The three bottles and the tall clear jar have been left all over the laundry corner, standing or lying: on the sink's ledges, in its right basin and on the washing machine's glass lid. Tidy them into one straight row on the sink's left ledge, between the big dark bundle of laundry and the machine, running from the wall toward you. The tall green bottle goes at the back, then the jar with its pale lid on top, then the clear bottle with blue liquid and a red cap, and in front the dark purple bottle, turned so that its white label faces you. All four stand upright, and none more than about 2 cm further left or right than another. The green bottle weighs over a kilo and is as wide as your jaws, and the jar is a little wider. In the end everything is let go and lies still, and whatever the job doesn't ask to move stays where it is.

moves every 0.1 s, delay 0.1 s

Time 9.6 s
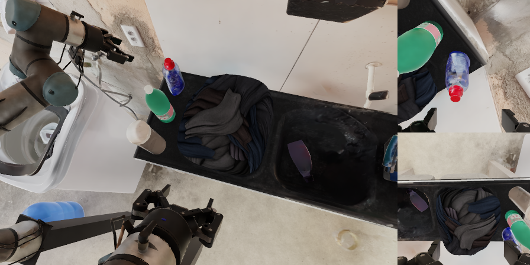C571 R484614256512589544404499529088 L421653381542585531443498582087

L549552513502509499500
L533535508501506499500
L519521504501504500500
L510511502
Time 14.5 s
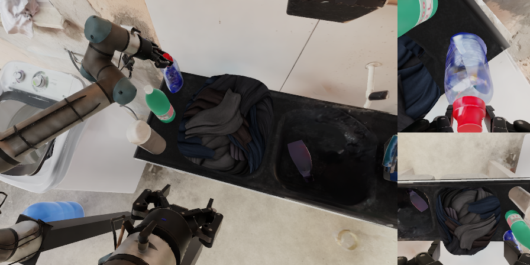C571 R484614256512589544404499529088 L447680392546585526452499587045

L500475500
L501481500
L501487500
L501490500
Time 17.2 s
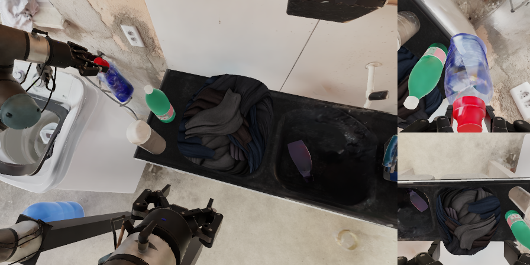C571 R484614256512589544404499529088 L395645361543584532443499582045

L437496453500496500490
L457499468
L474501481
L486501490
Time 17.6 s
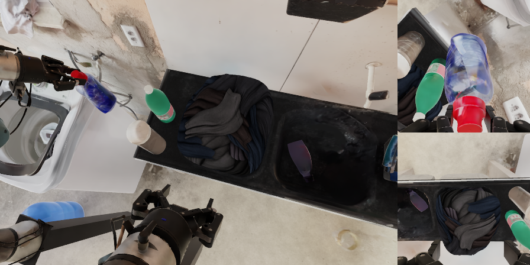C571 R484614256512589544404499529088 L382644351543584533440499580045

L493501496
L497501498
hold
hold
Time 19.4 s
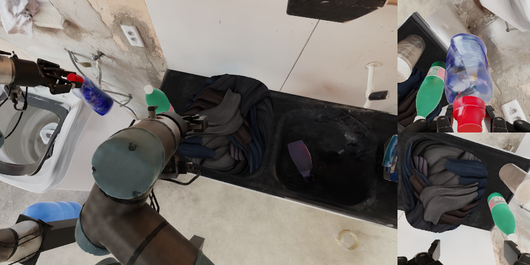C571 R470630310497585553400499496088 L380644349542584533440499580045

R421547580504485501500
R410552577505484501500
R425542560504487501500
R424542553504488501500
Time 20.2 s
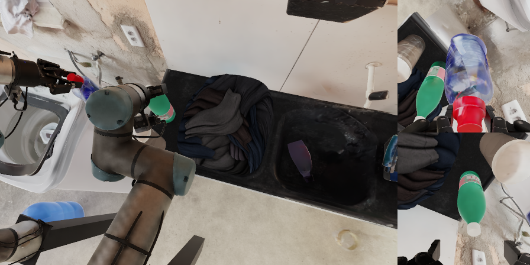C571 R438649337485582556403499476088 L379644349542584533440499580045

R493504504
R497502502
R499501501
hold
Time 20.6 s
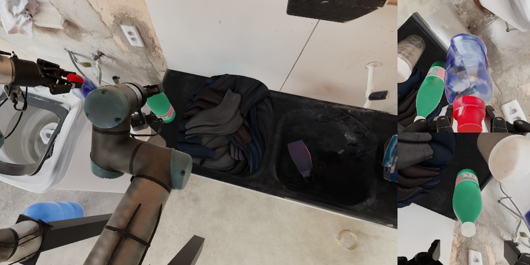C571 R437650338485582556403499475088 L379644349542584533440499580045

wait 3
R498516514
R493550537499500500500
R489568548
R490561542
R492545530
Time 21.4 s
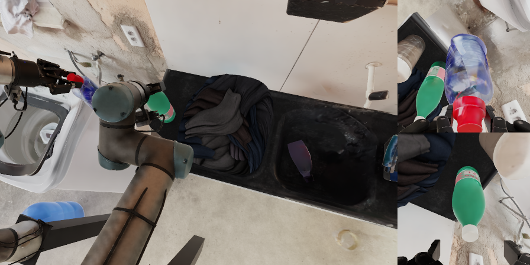C571 R435658345485582555403499475088 L379644349542584533440499580045

R495526517
R497513508
R499506503
R499503501
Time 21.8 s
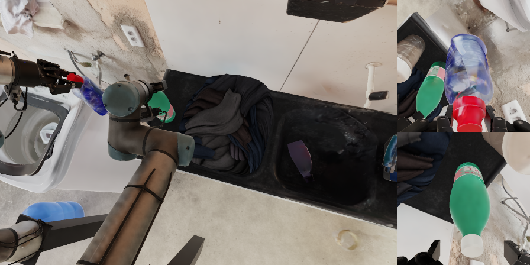C571 R434667350485582555403499475088 L379644349542584533440499580045

hold
hold
hold
hold
R500499499500500501460
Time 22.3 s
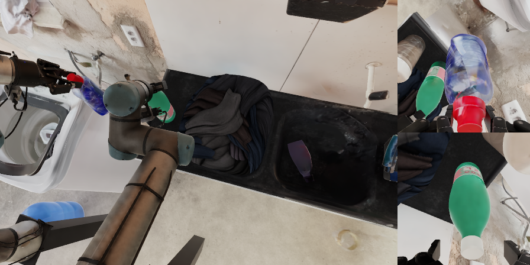C571 R434667351485582555403499475088 L379644349542584533440499580045

R500499499500500501460
R500499500500500501460
R501499500
R501499500500500500460
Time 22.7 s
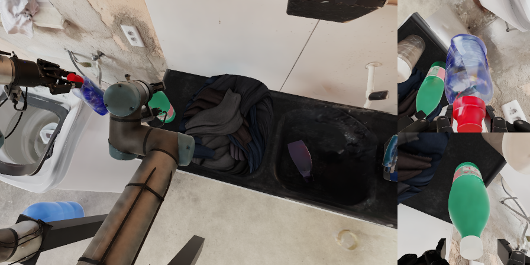C571 R433667350484582555403498475060 L379644349542584533440499580045

R501499500500500500460
R501499500500500500460
R500499500500500500460
R500499500500500499464
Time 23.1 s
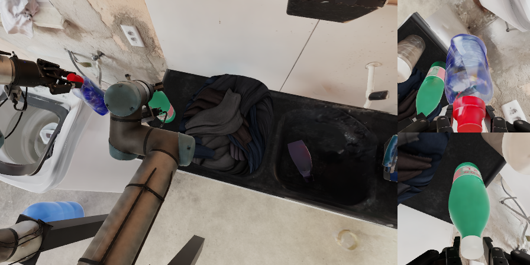C571 R434667350484582555403498475031 L379644349542584533440499580045

R500499500500500499469
R500493501500500499469
R499487501500500500469
R499481501
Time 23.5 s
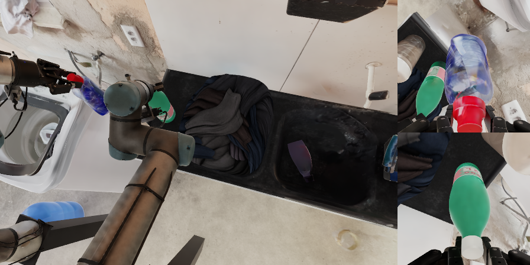C571 R434667350485583554403498475031 L379644349542584533440499580045

R499476501
R499473501
R499479501
R500478501
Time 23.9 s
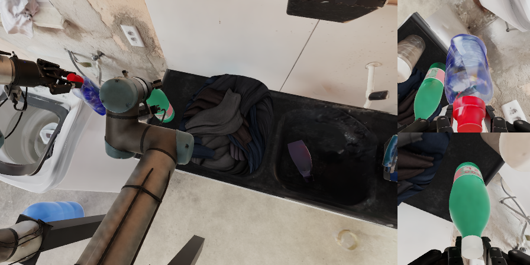C571 R434662350485583554403498475031 L379644349542584533440499580045

R500478501
R500476501
R500474501
R500473501
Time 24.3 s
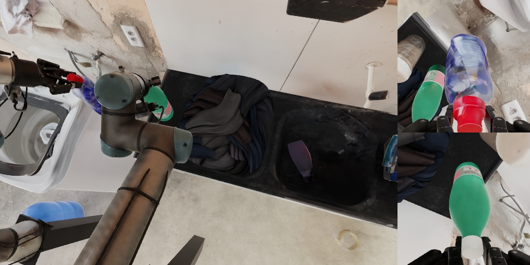C571 R434658350485583554403498475031 L379644349542584533440499580045

R500478501
R500484501
R500490501
R500493501
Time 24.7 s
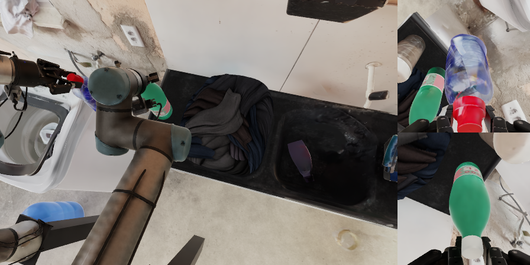C571 R434653350485583554403498475031 L379644349542584533440499580045

R500496501
R500498501
hold
hold
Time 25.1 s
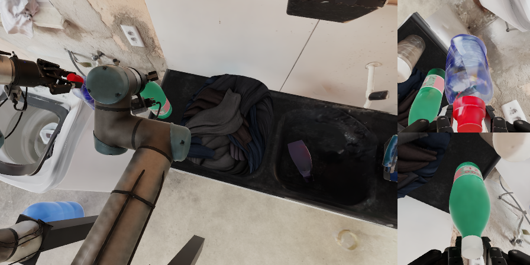C571 R434651350484582555403498475031 L379644349542584533440499580045

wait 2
R502502506
R508504524499504499490
R517507549499508499490
R526512576499512499490
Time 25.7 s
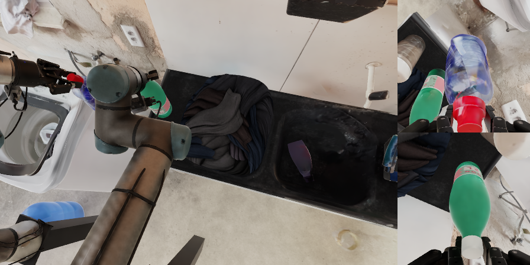C571 R434651352485582555403498476031 L379644349542584533440499580045

R532519596499515500490
R535526607499518500490
R534532606499518500490
R530534595500517500490
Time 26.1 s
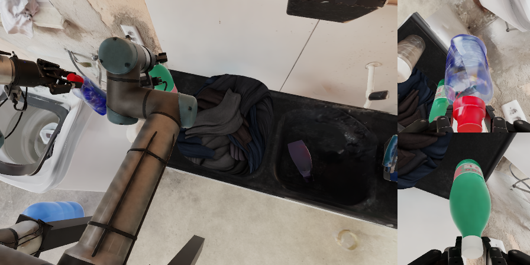C571 R442654373492582556401499488030 L379644349542584533440499580045

R522531573500513500490
R514523548500509500490
R508515528500505500490
R504509514
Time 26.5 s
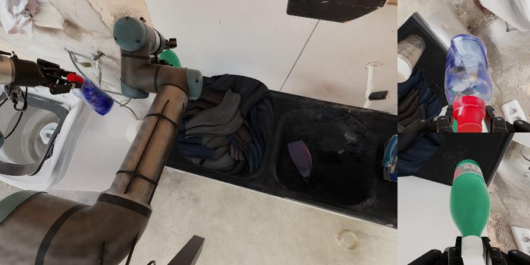C571 R448662393499582557400498500030 L379644349542584533440499580045

R501506507
R500504503
R499503501
R499502500
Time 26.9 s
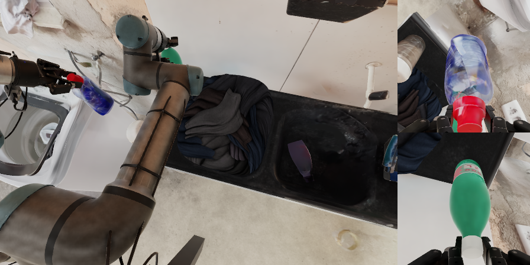C571 R448662395499582557400498501030 L379644349542584533440499580045

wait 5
R500501500
R501502500
R501504499
R501504499
R501505500501500500490
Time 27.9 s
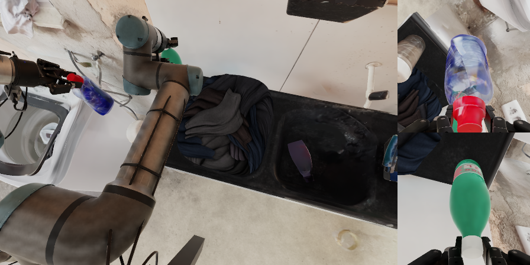C571 R448664395499582557400499501030 L379644349542584533440499580045

R501505500
R501504500
R501505500502500500490
R501505500
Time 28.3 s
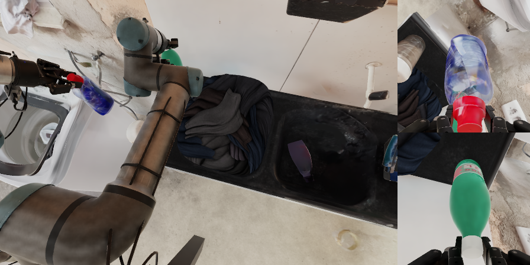C571 R448664395499582557400499501030 L379644349542584533440499580045

R501505500
R501504500
R501504500
R501504500
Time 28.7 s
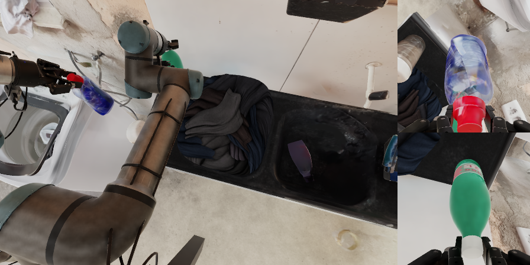C571 R448665395499581558400499501030 L379644349542584533440499580045

R501504500501500500490
R501504500
R501503500
R501502500
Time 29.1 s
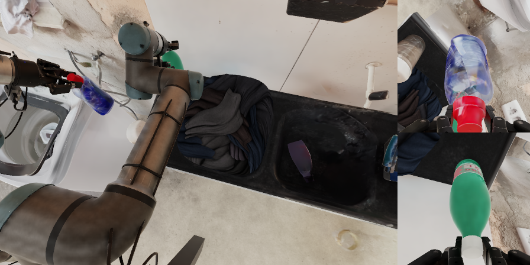C571 R448666395499581559400499501030 L379644349542584533440499580045

hold
R501501500501501500540
R501500500500501500540
R501500500500501500540
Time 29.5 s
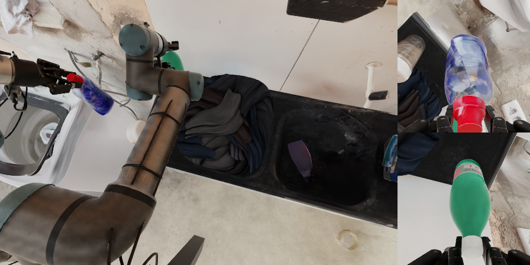C571 R448667395500581559400499501030 L379644349542584533440499580045

R501500500500500500540
R500495496500500500540
R500491492500500500535
R500486489500500500521
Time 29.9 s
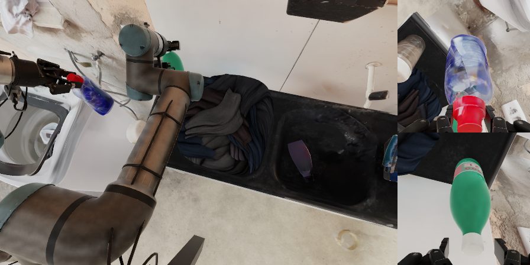C571 R448666395500580559400499502068 L379644349542584533440499580045

R499483486500500500517
R499481485499500500510
R499486488
R499485488
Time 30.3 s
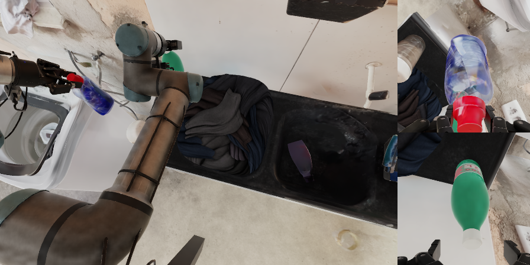C571 R448662392500580560400499502087 L379644349542584533440499580045

R500485488
R500483486
R500482485
R500481485
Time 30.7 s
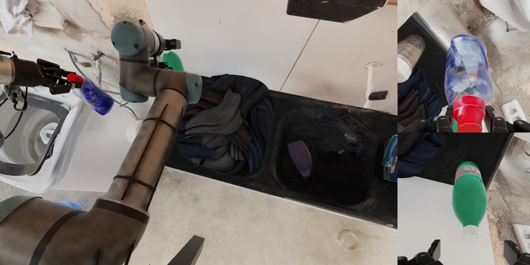C571 R449658389500581559400499502087 L379644349542584533440499580045

R499486488
R499490491
R499495495
R499498497
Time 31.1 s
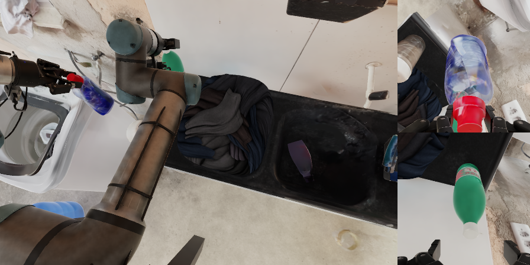C571 R449654386500581559400499502087 L379644349542584533440499580045

R499499498
hold
hold
hold
hold
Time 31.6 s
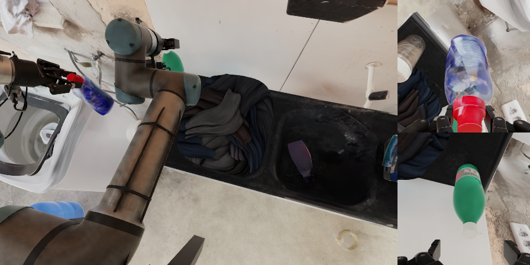C571 R448654386500581559400499502087 L379644349542584533440499580045

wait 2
R501501498
R502504492501498500500
R503507482501495501500
R504511470502492501500
R503516456503489501500
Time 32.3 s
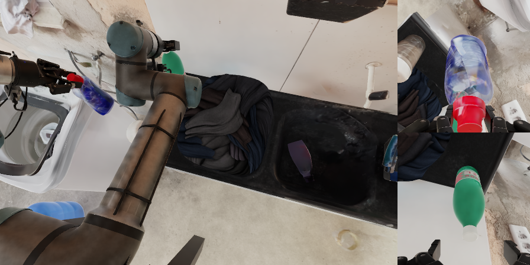C571 R449655384499581559400498500087 L379644349542584533440499580045

R502520442504487501500
R499523429505485502500
R495526416507483502500
R490528405508482502500
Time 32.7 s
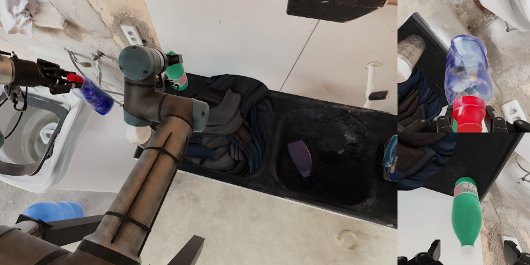C571 R449660371492579561401497490087 L379644349542584533440499580045

R484529396510481501500
R477529389511481501500
R471528385512481501500
R465527385512481500500
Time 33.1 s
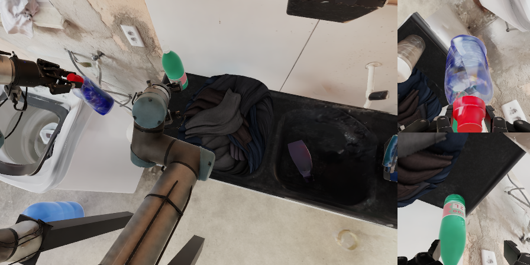C571 R446667347481574564403497474087 L379644349542584533440499580045

R460525388513483500500
R457522394513484499500
R457519403512486499500
R460516416511488499500
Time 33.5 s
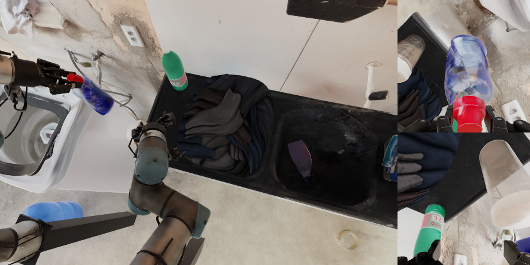C571 R437673320471568568408500460087 L379644349542584533440499580045

R465512431510490499500
R474509450507493500500
R483505468505496500500
R490503482503498500500
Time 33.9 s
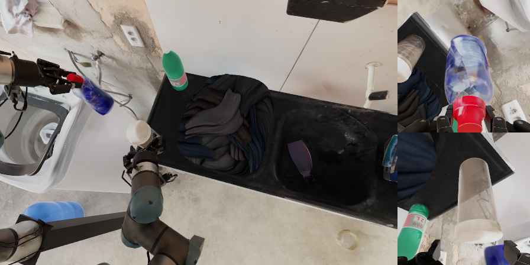C571 R429676303465562570412504452087 L379644349542584533440499580045

R495501491
R498501496
hold
hold
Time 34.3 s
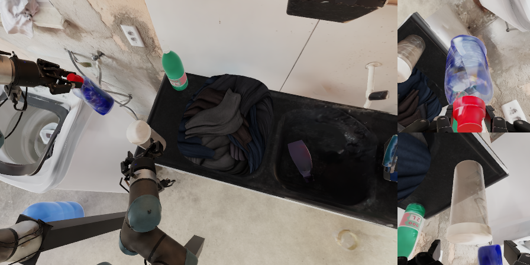C571 R427677299464561571413505451087 L379644349542584533440499580045

hold
hold
hold
hold
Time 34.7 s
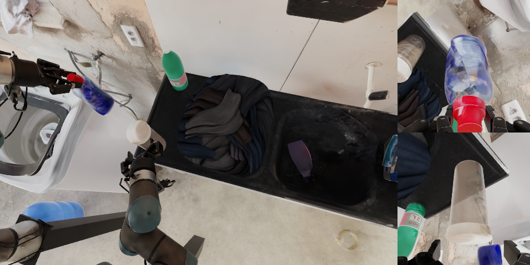C571 R427677299464561571413506451087 L379644349542584533440499580045

R499505503
R498510506
R497515508499500500500
R496518510
R496519511
R495520511498500500500
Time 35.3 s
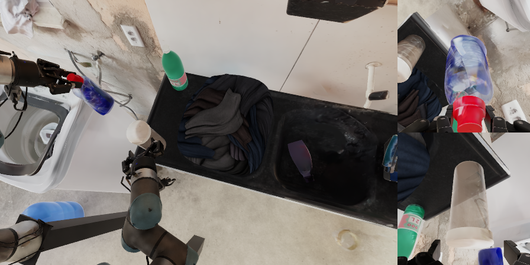C571 R426680301464561571413505451087 L379644349542584533440499580045

R495521511
R495521511
R496520511498500501500
R496519511
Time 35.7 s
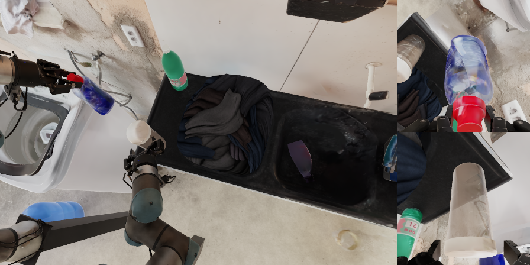C571 R425685304464562570413504451087 L379644349542584533440499580045

R497515509
R496513509
R496511509
R495510509
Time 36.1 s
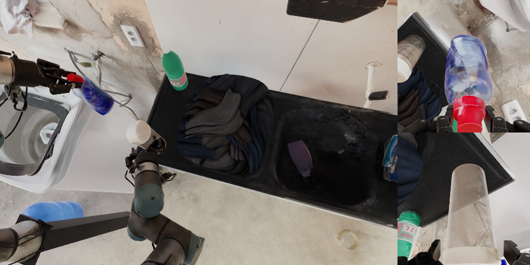C571 R425689306464562569413503451087 L379644349542584533440499580045

R495509509
R495508509
R495507509
R496507508
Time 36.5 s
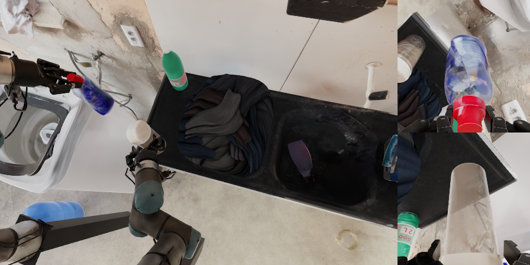C571 R423691308464563569413503451087 L379644349542584533440499580045

R496506507
R497505507
R497505506
R497504506
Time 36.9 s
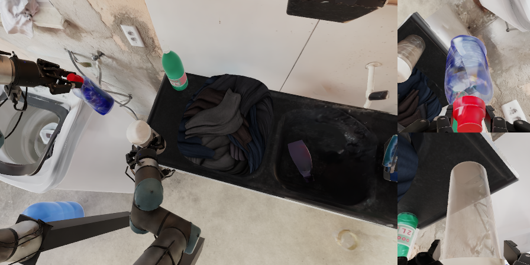C571 R423693310464563569413503451087 L379644349542584533440499580045

R497504505
R497503504
R498503504
R498503504
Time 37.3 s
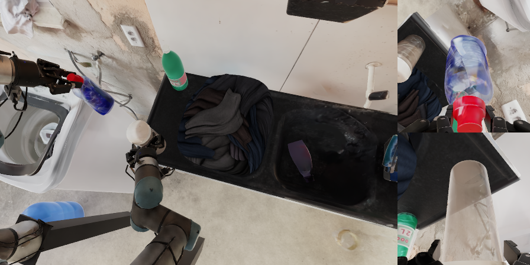C571 R422694311464563569413503451087 L379644349542584533440499580045

R498503504
R498503503
R498502503
R498502503
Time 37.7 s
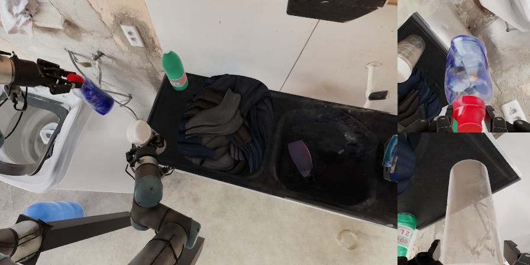C571 R422694311464563569413503451087 L379644349542584533440499580045

R498502503
R498502504
R498502504
R498503504
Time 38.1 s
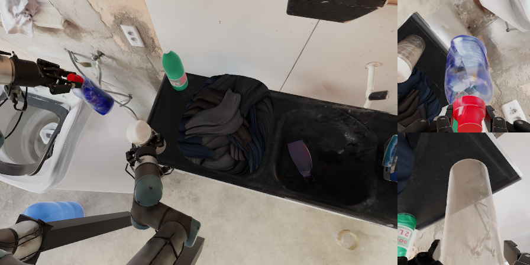C571 R421695312464563569413503451087 L379644349542584533440499580045

R499502503
R499501502
hold
hold
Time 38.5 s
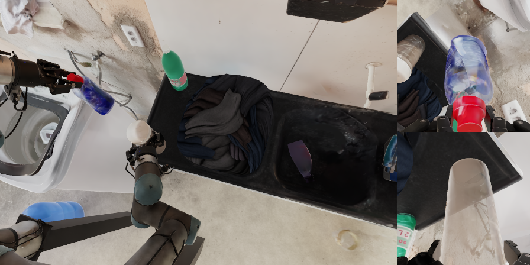C571 R421695313464563569413503451087 L379644349542584533440499580045

hold
R500500500500500500460
R500500500500500500460
R500500500500500500460
hold
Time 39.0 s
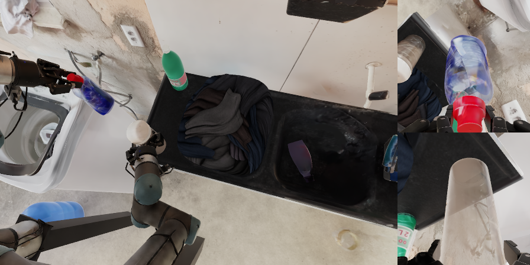C571 R421695313464563569413503451085 L379644349542584533440499580045

R500494500500500500460
R500488500500500500460
R500482500500500500460
R500477500
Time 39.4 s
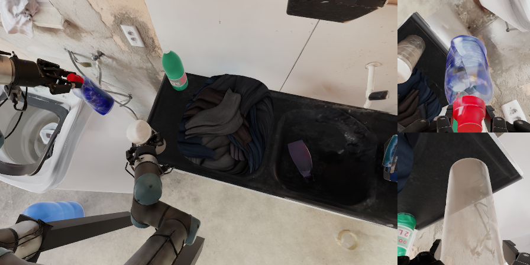C571 R421694313464563569413503451085 L379644349542584533440499580045

R500475500
R500475500
R500474500
R500474500
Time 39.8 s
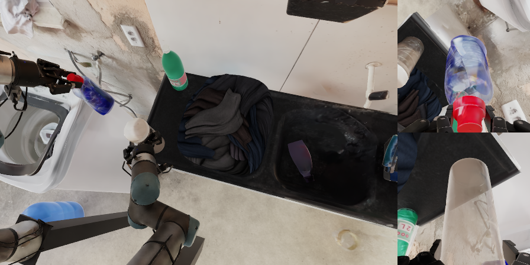C571 R421688313464563569413503451085 L379644349542584533440499580045

R500474500
R500474500
R500480500
R500486500
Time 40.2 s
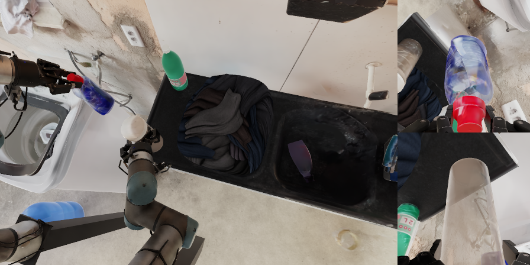C571 R421682313464563569413503451085 L379644349542584533440499580045

R500491500
R500495500
R500497500
hold
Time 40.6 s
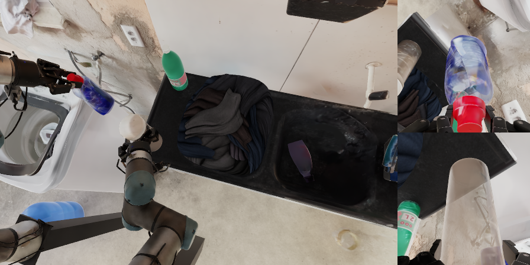C571 R421680313464563569413503451085 L379644349542584533440499580045

hold
hold
hold
hold
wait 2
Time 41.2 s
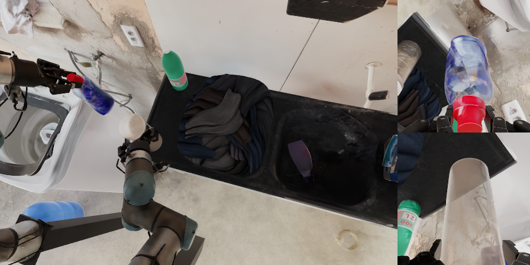C571 R421680313464562569413503451085 L379644349542584533440499580045

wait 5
R504501507499501500490
R514505528498507499490
R527510557496514498490
R540517588495523498490
